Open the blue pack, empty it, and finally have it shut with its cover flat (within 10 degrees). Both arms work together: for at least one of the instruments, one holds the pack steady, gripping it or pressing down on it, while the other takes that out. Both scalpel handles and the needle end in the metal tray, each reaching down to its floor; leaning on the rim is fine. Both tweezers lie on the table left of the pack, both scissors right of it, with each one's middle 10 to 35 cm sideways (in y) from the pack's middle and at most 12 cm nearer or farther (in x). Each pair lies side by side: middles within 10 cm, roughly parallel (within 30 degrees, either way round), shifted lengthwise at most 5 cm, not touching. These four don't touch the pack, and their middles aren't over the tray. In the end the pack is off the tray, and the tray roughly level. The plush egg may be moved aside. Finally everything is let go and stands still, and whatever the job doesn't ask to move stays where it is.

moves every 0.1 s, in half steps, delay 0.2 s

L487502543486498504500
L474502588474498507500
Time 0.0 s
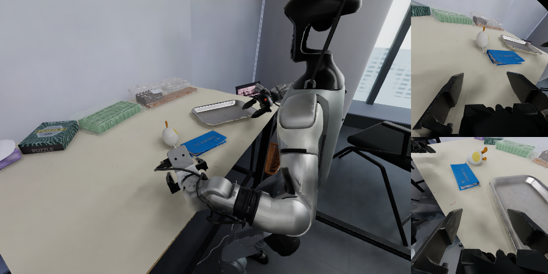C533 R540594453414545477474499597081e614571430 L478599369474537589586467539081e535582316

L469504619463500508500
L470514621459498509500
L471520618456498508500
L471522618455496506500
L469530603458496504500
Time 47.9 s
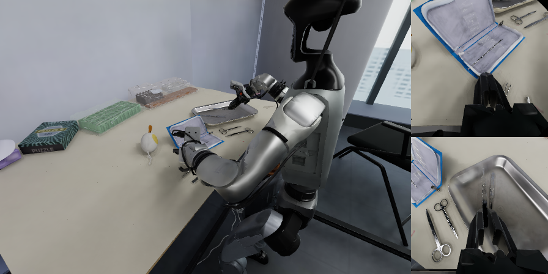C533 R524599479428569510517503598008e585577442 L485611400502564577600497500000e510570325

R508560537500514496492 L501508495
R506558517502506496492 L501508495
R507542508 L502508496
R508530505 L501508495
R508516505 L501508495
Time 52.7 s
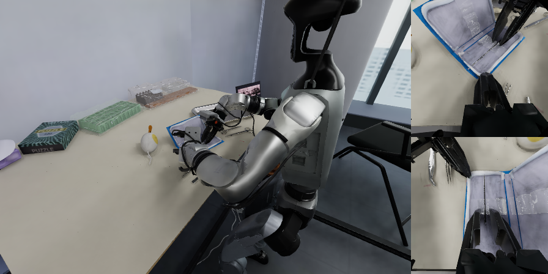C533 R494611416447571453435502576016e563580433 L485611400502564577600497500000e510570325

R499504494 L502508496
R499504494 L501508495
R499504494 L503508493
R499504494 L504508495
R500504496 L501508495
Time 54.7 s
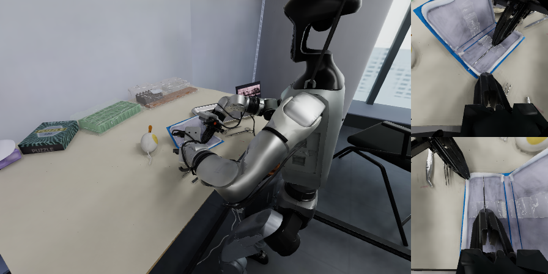C533 R492611416446570453435501576001e562580433 L485611400502564577600497500000e510570325

R502490499 L501508495
R502478499 L501508495
R500450500 L501508495
R495424503503500505499 L502508496
R488432503503498510499 L501508495
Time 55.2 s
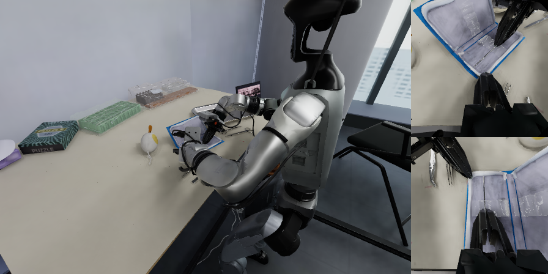C533 R494611415449572452436506576001e562579433 L485611400502564577600497500000e510570325

R489458502501498509499 L501508495
R488478503501498509499 L503508493
R486480504502500511499 L501508495
R486480504503500510499 L501508495
R486480504503500510499 L501508495
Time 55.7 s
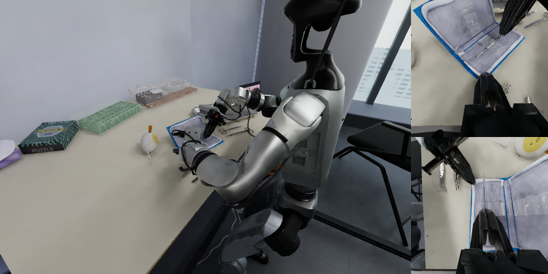C533 R495605415450572452435506576001e561577435 L485611400502564577600497500000e510570325

R489484502502498508499 L501508495
R494490501 L501508495
R497494502 L501508495
L501508495
L501508495
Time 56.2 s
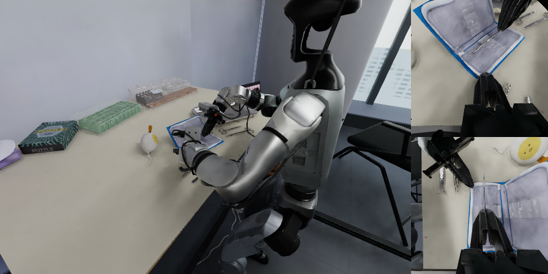C533 R493602415447570452434502575001e562577435 L485611400502564577600497500000e510570325

L501508495
L501508495
R529488536500514500499 L501508495
R558478572500526500499 L501508495
R578468598499536498499 L501508495
R579462595498536501499 L501508495
R575464600498536501499 L501508495
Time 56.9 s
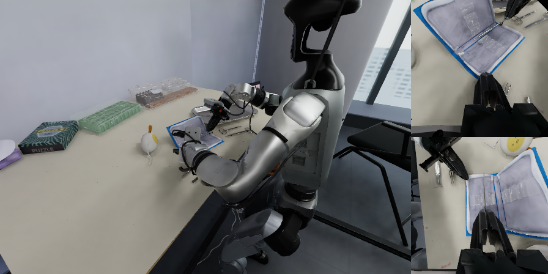C533 R501600427442571460444501583001e569577439 L485611400502564577600497500000e510570325

R572468604497536502499 L501508495
R557480613497544502499 L501508495
R547492619499550503499 L501508495
R530508629498556501499 L502508496
R524520640500560500499 L501508495
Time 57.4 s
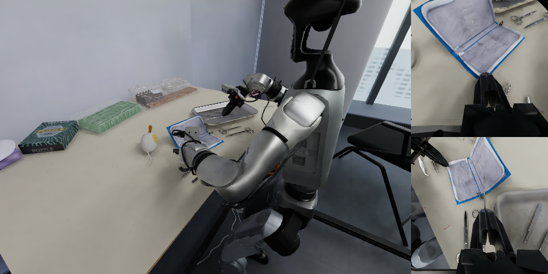C533 R515594450432570478471502596001e581575443 L485611400502564577600497500000e510570325

R520530645499562498499 L501508495
R520534645499562498499 L501508495
R512548612500548496499 L501508495
R507562580500534496499 L501508495
R503568540500518496499 L501508495
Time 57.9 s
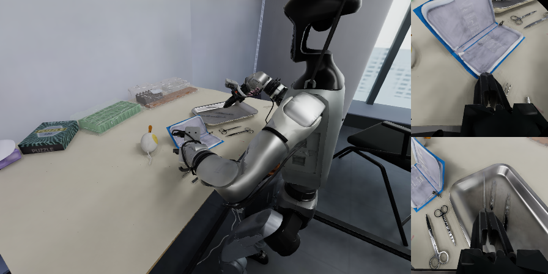C533 R518598479428569508513502599001e580575443 L485611400502564577600497500000e510570325

R505564520500508496499 L502508496
R507546508 L502508496
R509536504 L501508495
R508522502 L503508493
R507514500 L501508495
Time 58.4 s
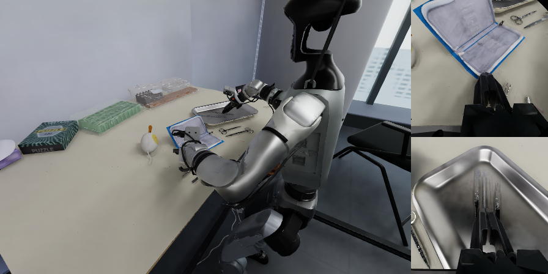C533 R517608484429569512520503598001e577576442 L485611400502564577600497500000e510570325

R508510502 L501508495
R507508500 L501508495
R507508500 L501508495
R507508500 L501508495
R507506500 L501508495
R504506500 L501508495
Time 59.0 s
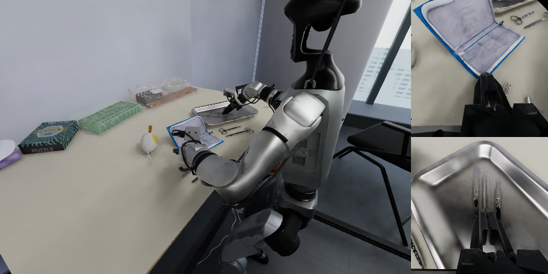C533 R518610484429570512520503598001e577576442 L485611400502564577600497500000e510570325

L501508495
L501508495
L501508495
L501508495
L501508495
R500484500500500500540 L501508495
R500468500500500500540 L501508495
R504442500501500502534 L501508495
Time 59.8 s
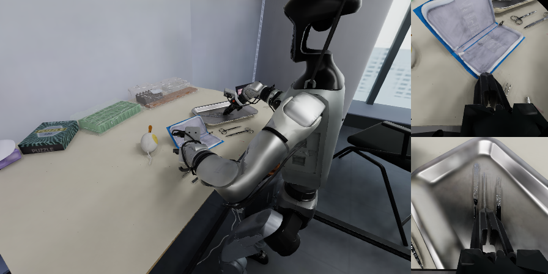C533 R519611484430571512520503598011e578576442 L485611400502564577600497500000e510570325

R506428499501500502515 L501508495
R483446468502480496500 L501508495
R457474437502460487500 L501508495
R439494415501444483500 L501508495
R441502414504440479500 L501508495
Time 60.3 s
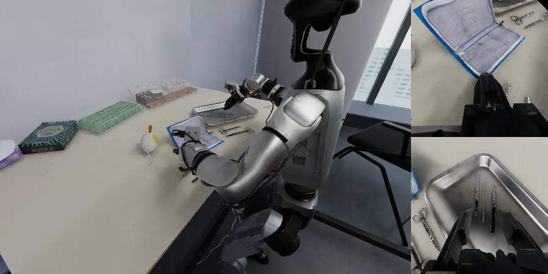C533 R518601482431572510515501599046e578573444 L485611400502564577600497500000e510570325

R445506417504440479500 L501508495
R448508419505442478500 L501508495
R447508417505442478500 L501508495
R446510416503442477500 L501508495
R447512424503456482500 L501508495
